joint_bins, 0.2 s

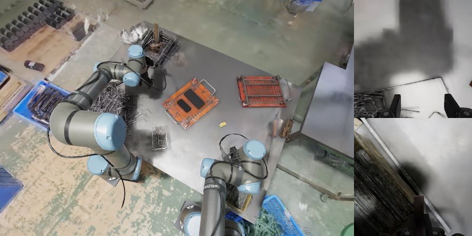R joints -73 -72 -129 -69 88 -122, 358 -313 161, -1 -1 -100, 65 76 -1, 12. L joints -67 -99 -109 -63 91 14, 521 362 134, 0 0 -100, 15 -99 0, 57. Camera 88 -125 1150, 32 18 -93, 50 -86 0

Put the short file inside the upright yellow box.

113 149 110 126 128 113 0 106 127 126 132 128 122 167
